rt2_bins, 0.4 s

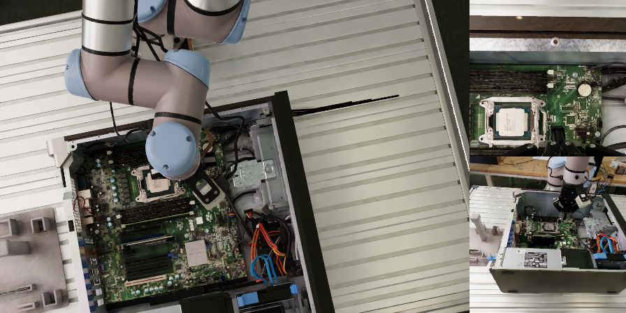R 332 19 98, 0 0 -100, 0 100 0, 0. Camera 502 85 1335, -14 3 -99, 19 98 0

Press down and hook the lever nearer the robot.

0 128 122 129 128 128 128 255
